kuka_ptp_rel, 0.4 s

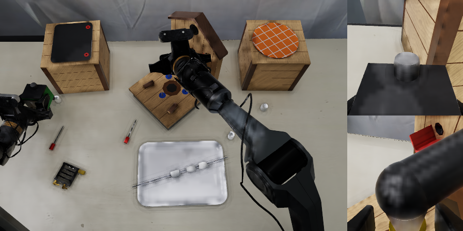R joints 35 126 -110 -24 37 38, 518 5 188, 73 16 -67, 21 -98 -1, 47. L joints 34 120 -51 53 -52 -27, 455 439 80, 93 -13 -35, -12 -99 7, 64. Camera 4 6 852, 45 0 -89, 0 -100 -1

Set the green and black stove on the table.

R: PTP_REL {A1 0.50, A2 -3.04, A3 3.19, A4 -0.50, A5 0.13, A6 0.76}
R: GRIP(47.8)
L: PTP_REL {A1 2.76, A2 5.33, A3 -4.46, A4 -1.51, A5 -0.54, A6 3.08}
L: GRIP(53.8)
